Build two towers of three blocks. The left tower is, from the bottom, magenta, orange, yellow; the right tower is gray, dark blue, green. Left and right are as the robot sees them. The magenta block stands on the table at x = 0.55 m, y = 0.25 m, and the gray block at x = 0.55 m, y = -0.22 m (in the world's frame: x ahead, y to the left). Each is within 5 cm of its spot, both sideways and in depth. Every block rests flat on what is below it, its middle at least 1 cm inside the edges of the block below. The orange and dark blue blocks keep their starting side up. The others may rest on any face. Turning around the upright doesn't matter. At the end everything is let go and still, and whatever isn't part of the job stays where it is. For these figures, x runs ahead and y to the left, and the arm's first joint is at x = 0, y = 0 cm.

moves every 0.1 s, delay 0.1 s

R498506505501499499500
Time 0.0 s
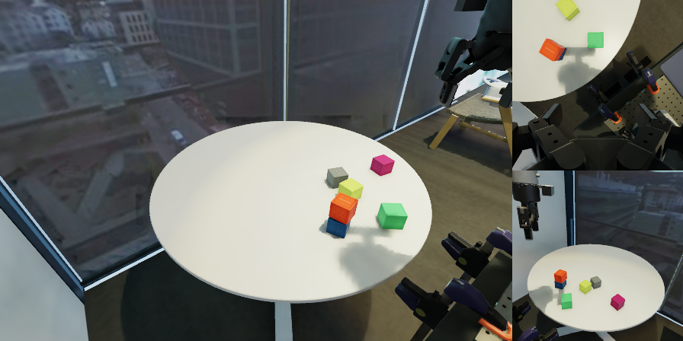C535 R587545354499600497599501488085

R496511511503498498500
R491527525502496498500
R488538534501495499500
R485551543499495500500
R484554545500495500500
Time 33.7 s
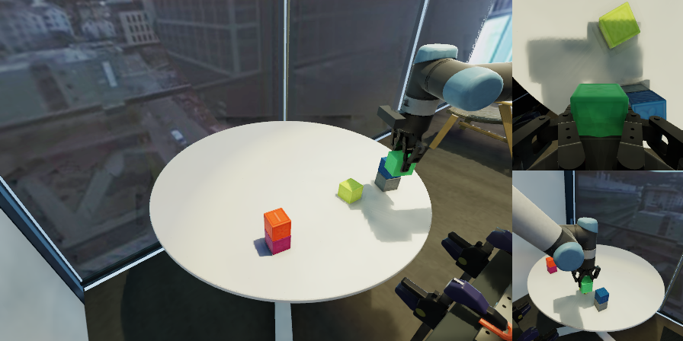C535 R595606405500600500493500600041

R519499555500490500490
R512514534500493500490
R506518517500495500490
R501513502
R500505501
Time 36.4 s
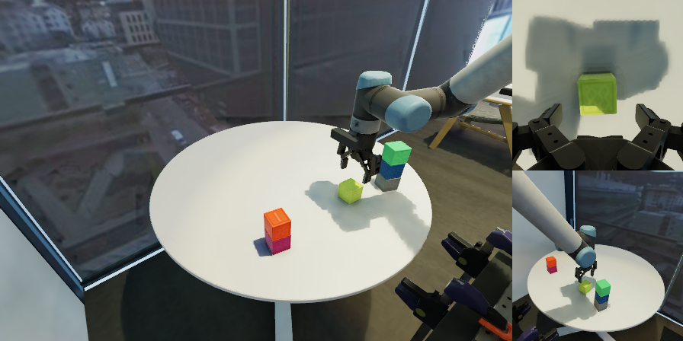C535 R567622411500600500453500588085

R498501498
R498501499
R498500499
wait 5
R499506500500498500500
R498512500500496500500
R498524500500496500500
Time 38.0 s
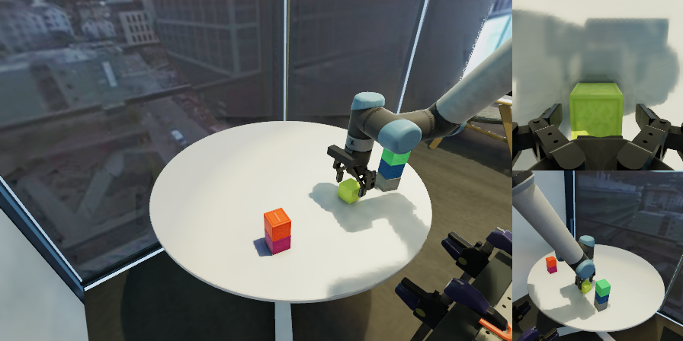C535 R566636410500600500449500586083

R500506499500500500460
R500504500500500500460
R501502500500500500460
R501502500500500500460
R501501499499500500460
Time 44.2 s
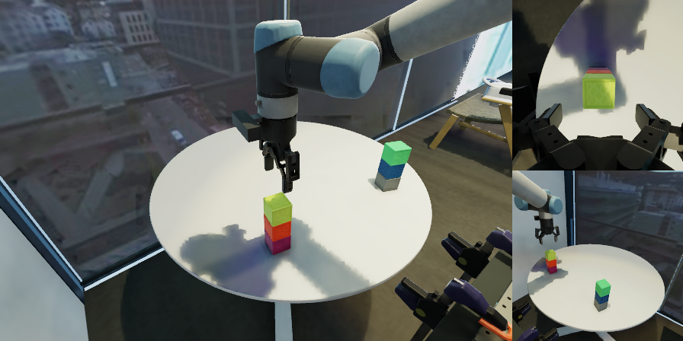C535 R504588363500600500462500592085

done
